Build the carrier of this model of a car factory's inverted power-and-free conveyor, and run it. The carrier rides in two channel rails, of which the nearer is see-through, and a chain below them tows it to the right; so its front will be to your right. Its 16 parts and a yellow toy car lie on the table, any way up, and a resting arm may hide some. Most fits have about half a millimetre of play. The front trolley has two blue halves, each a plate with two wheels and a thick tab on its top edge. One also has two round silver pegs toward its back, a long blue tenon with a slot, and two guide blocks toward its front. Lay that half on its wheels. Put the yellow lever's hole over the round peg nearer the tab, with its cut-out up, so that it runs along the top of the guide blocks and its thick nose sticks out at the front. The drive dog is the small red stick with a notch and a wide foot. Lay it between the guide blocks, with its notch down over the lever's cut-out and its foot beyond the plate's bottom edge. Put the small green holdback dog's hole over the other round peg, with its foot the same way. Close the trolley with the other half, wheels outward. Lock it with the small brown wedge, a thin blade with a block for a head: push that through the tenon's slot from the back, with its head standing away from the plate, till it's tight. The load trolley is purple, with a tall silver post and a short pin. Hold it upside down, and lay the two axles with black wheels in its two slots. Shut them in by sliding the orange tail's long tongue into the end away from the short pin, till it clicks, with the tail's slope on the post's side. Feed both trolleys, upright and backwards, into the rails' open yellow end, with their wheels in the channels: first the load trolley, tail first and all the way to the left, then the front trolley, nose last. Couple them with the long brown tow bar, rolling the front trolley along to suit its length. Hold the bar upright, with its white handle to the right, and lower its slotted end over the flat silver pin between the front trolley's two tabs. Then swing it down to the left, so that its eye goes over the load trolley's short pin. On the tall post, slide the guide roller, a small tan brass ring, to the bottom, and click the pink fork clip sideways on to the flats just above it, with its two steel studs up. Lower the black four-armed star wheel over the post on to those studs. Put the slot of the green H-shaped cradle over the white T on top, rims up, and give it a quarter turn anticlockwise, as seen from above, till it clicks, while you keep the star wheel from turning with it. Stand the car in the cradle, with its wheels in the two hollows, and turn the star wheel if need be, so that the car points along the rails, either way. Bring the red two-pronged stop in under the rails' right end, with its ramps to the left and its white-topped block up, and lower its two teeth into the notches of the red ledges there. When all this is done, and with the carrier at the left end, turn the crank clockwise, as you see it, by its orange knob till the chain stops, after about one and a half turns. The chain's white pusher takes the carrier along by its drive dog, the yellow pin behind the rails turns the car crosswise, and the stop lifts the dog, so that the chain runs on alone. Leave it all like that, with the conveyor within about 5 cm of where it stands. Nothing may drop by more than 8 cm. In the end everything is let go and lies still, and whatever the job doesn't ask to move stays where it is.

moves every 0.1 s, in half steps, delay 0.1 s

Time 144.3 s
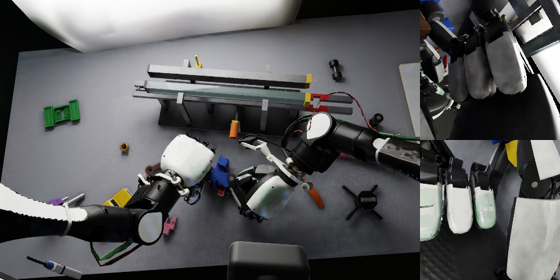C572 R494706286485599507544500590013 L472697291548586486539493592011

R475498507 L527500483
R478498508 L525500483496504495493
R477496506 L525500483495504494493
R477498503 L523502481495504494493
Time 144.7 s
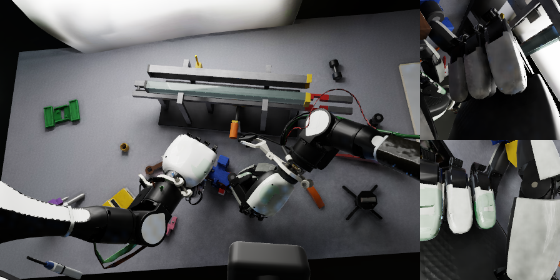C572 R494706287487599507543500590013 L473697291548587488538492592011

R477498503 L523502481495504494493
R480498501502502506490 L515502483493506495493
R483498498502502506490 L507502487493506495493
R489500496 L503504487495506497493
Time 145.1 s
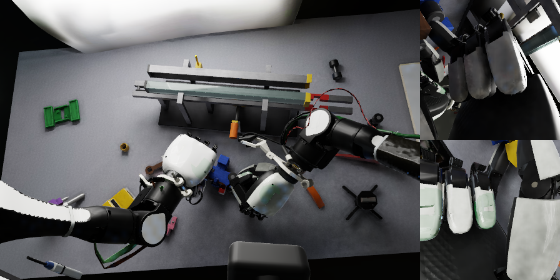C572 R494706287486599507543500590013 L473697291549586488538492592011

R489498496 L501504489496504498493
R492498496 L495504491
R496498495 L492504494
R499498496 L489506496
